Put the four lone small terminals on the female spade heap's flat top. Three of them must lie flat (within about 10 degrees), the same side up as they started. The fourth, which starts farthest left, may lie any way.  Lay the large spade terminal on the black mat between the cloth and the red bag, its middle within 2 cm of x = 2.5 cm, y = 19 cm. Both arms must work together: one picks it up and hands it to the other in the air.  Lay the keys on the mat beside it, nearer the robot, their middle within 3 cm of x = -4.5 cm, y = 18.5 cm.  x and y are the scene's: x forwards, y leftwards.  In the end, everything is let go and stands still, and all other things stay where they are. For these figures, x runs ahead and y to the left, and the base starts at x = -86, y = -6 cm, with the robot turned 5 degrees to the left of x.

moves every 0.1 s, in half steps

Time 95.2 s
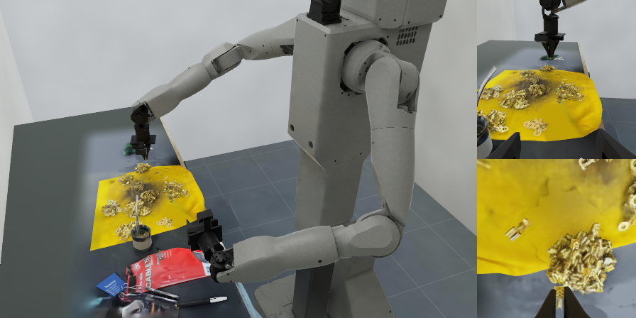C534 R402767644499600501400499494006e491679696 L468736516458500591591499542053e596713476 E500536

R481502513498530499495
R485502508498522499495
R495510502499508497495
R496514498
R495514496
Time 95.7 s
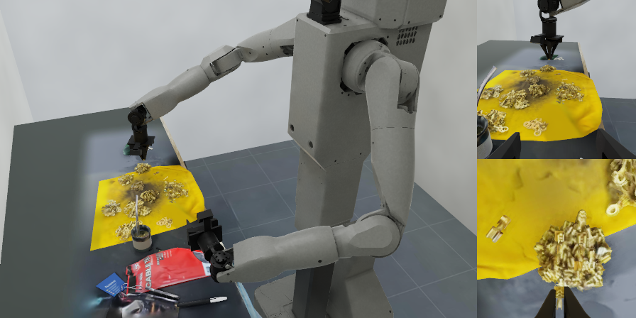C534 R399770647500600501400500507006e490681694 L468736516458500591591499542053e596713476 E500536

R494510495
R495508497
R495508497
R495508497
R495504497
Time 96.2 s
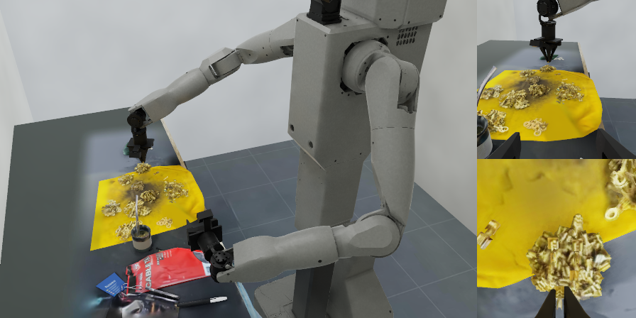C534 R398774647500600501400500507006e490682692 L468736516458500591591499542053e596713476 E500536

R497498496
R497494496
R498494495
R498494495
R497494496
R499494497
R501496498
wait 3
R502512501498498499495
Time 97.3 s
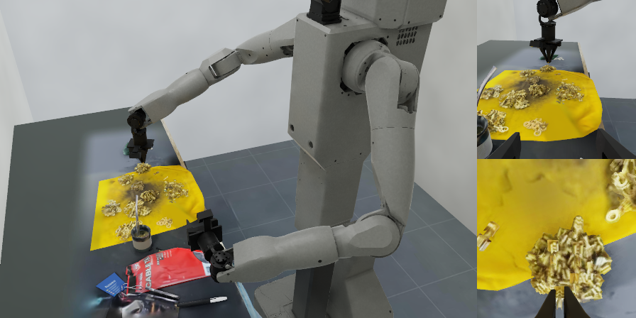C534 R398774647500600500400500506006e490683691 L468736516458500591591499542053e596713476 E500536

R502526505
R502524505
R504518502
R501508498500500500508
hold
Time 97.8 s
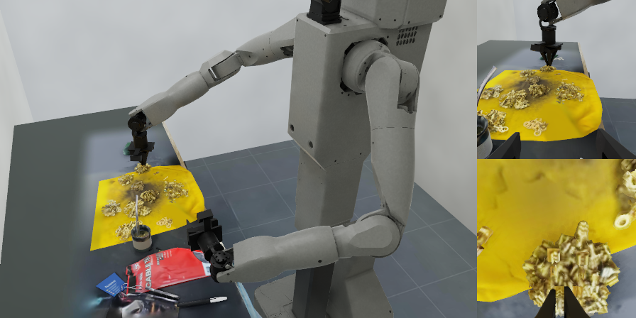C534 R398778647500600500400500506006e490684690 L468736516458500591591499542053e596713476 E500536

hold
hold
hold
R499498502499500502514
R500498500499500502507
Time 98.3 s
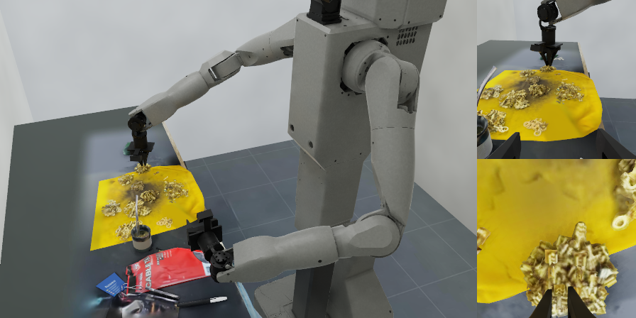C534 R398778647500600500400500506013e490684689 L468736516458500591591499542053e596713476 E500536

hold
hold
hold
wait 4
R499470502
R500444500
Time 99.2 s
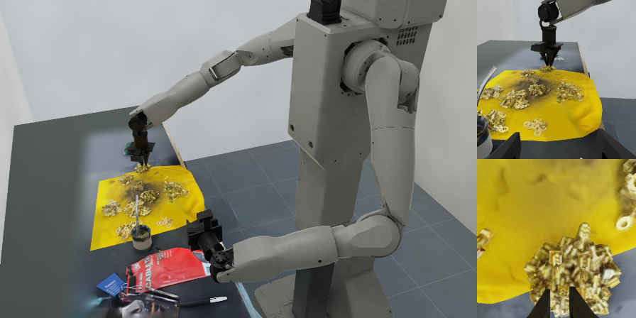C534 R399777647500600500400500505013e490684690 L468736516458500591591499542053e596713476 E500536

R500454504
R498476508
R500492500
R503494499
R504496497
R502496496
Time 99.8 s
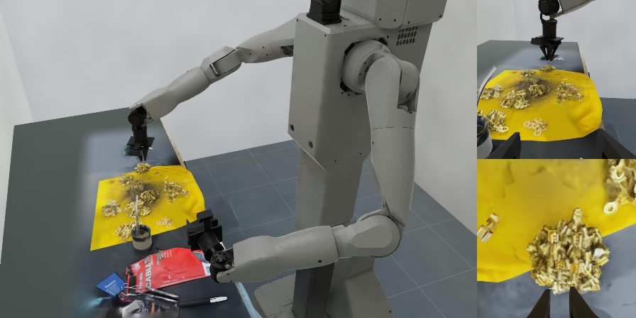C534 R398772648499600500400499506013e490682693 L468736516458500591591499542053e596713476 E500536

R501496498
R499496497
hold
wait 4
R511492496500512500500
R519488491498526499500
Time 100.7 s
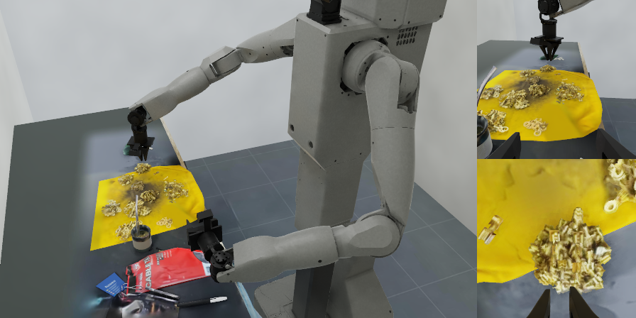C534 R399771647500600500401500512013e491682693 L468736516458500591591499542053e596713476 E500536

R527494489497532501500
R527502495499534502500
R531506499499536502506
R533506496499536502506
R536506495500534500505
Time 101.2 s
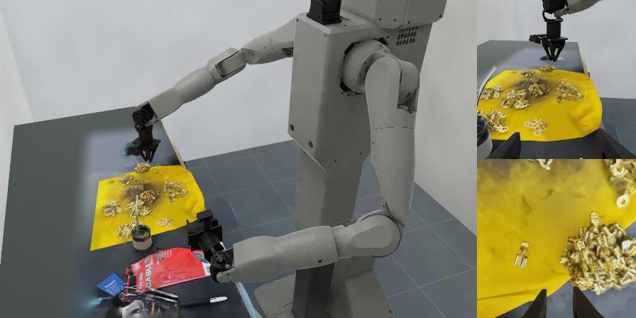C534 R405770643499600497410500543018e495684697 L468736516458500591591499542053e596713476 E500536

R522506486499518502500
R520504500502520501500
R509498509502516501500e442378530
R502482514501532503500e432354532
R501474522501548507500e436352532
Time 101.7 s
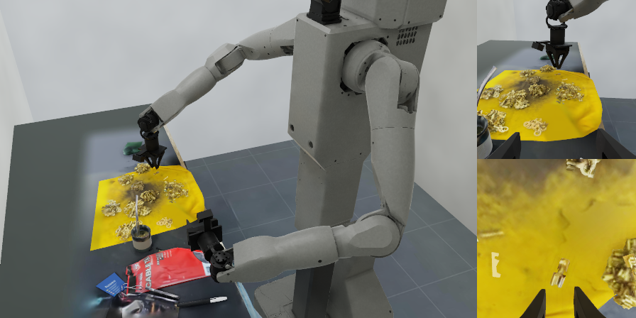C534 R411775638501600495413503549019e493679698 L468736516458500591591499542053e596713476 E500536

R507478528502560505506e442356530
R520486529503570504506e458378529
R526502534504564502500e467398524
R526508539506554501500e474418519
R520510542509544500500e481436513
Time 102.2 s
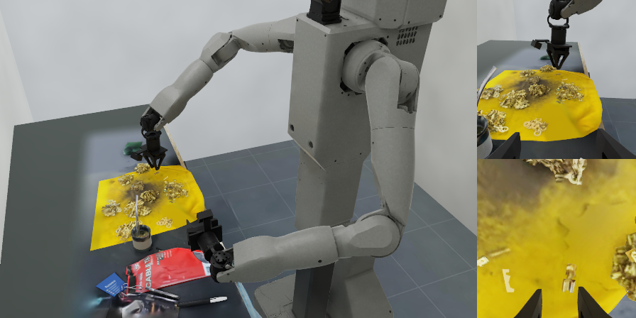C534 R413775637498600493425503566024e487668700 L468736516458500591591499542053e596713476 E500536

R510508536506532501500e485454508
R502504523504518502500e490472502
R491498505503504504500
R488498497
R496504503
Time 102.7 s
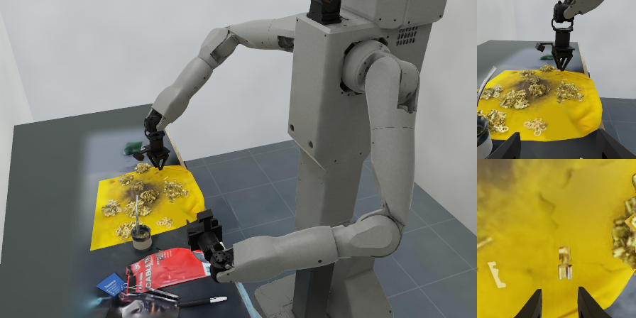C534 R415778640498600496432502574024e486663701 L468736516458500591591499542053e596713476 E500536

hold
hold
R498500504
R498500504
hold
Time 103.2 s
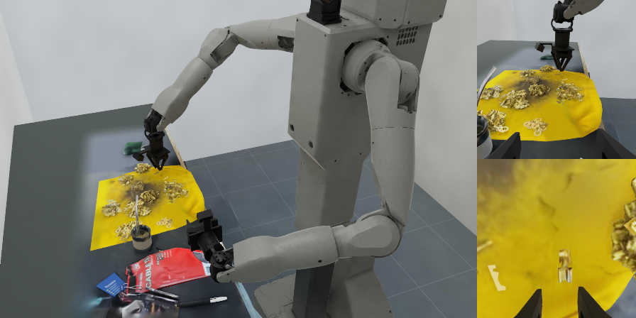C534 R415778640497600496432501574024e485663700 L468736516458500591591499542053e596713476 E500536

hold
hold
R498508504
R496516503
R497518501
R501514498
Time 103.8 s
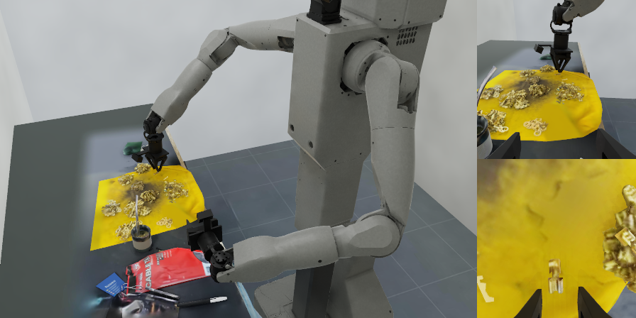C534 R413780641495600497432499574024e485665699 L468736516458500591591499542053e596713476 E500536

R504512497
R505514498
R505510498
R505508498
R503508499
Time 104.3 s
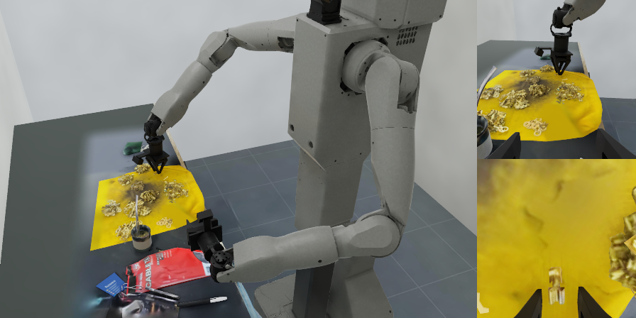C534 R413783641495600497432499574024e485666698 L468736516458500591591499542053e596713476 E500536

R503504499
R504502497
R504502497
R504502497
R504502497
R504502497498500499486
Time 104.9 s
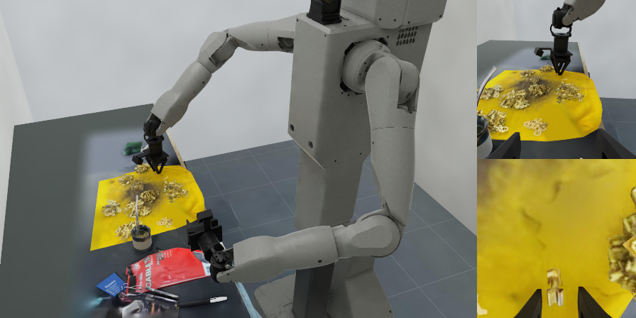C534 R413783641496600496432500574021e485666698 L468736516458500591591499542053e596713476 E500536

R504502497498500499486
R502502501499500502493
R497502505
R497500505
R497502505
R497502505501500503489
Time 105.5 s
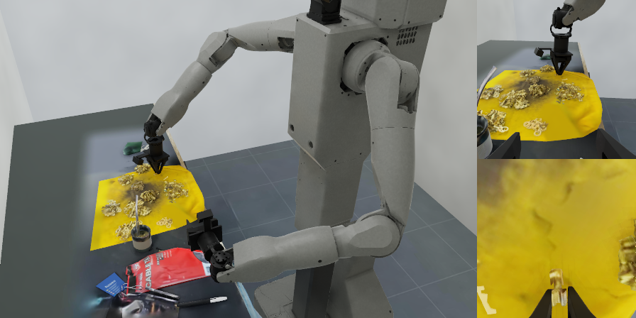C534 R414783640497600495432502574010e485666698 L468736516458500591591499542053e596713476 E500536

R497502505503500504489
R497502505503500504491
R497500505501500503491
R497502505501500503491
R497502505
R497502505
R497502505
R497502505
R497502505
R497502505
R497500505
R497502505
R497502505
R497502505
R497502505
R497502505
R497502505
R499472502 L497498507
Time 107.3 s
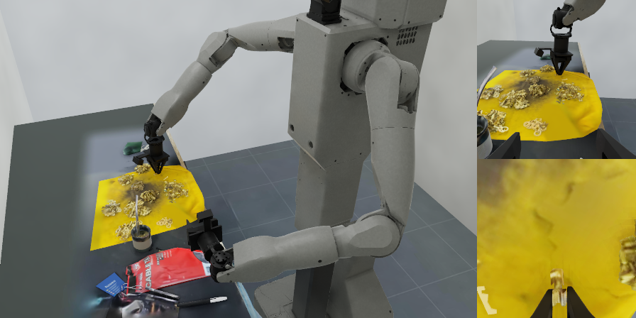C534 R414783640496600495432501574010e485666699 L467736516458500591591499542053e596713476 E500536

R501442498 L493498514
R498448499 L495498511
R497454488491492509491 L493494514
R503454470481482517491 L492496516
R519450456474478517491 L491496520
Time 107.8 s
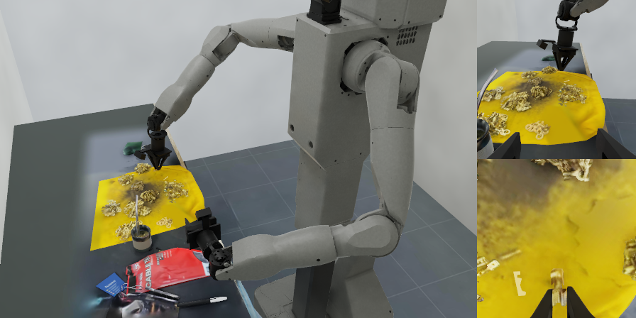C534 R415774634489598486426501567010e487661704 L466735518458500591591500542053e595714477 E500536

R520452458477478516491 L490496522
R519454456477476516491 L489498524
R522454448474476517491 L490498522
R522454448476478518491 L492496523
R524458449477478516491 L492496521
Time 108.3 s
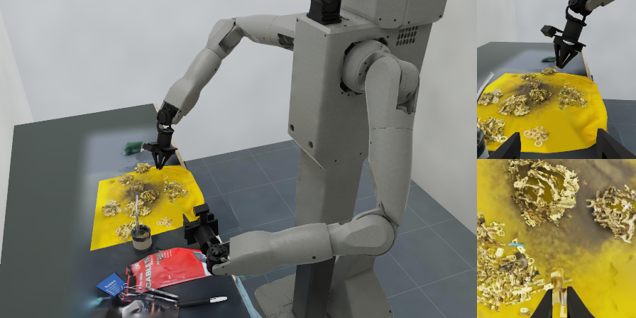C534 R420764620479590463413500549010e492657710 L464736523458500591591500542053e594715479 E500536

R526462446473478510491e519500516 L491496520
R527466442471478506491e516506512 L490498522
R536476442471476502491 L490498522
R539478441471476500491 L490498522
R522488468483488499491 L493498514
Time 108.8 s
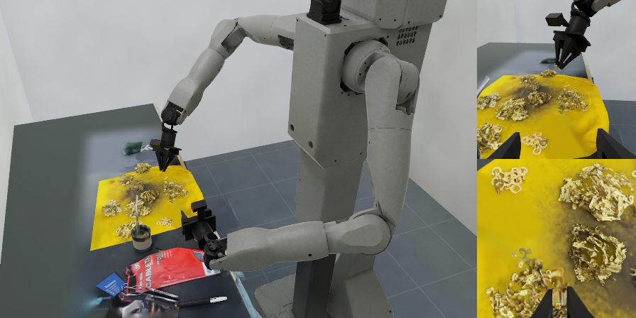C534 R426757606484577438405505531010e494658712 L462736527458500591591500542053e592716481 E500536

R518484462483488499491 L494496513
R526480444474482499491 L493498514
R519484456480486500491 L494498513
R519488460483486499491 L494498517
R522482448476480500491 L491498518
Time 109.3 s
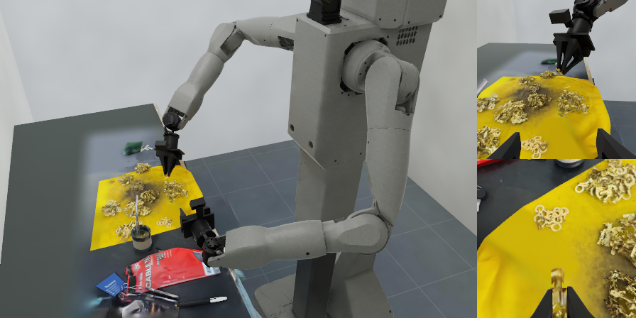C534 R432754595493566425402510518010e493661710 L461736529458500591591500542053e591716482 E500536

R515486463484488501491 L494498513
R519488456483488499491 L493496514
R522480444476482500491 L492498516
R517484459482486500491 L494498513
R519486456480486500491e497528479 L495498515
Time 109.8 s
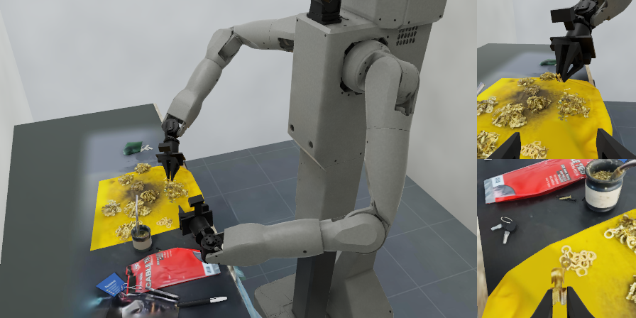C534 R438750583505550413401511501010e490666704 L459736533458500591591500542053e589717483 E500536

R525478443474480499491e496538471 L492498516
R516492466483488499491 L494498513
R528494455483486499491 L495498515
R532486446477480498491 L492498516
R516486461483486499491 L493498514
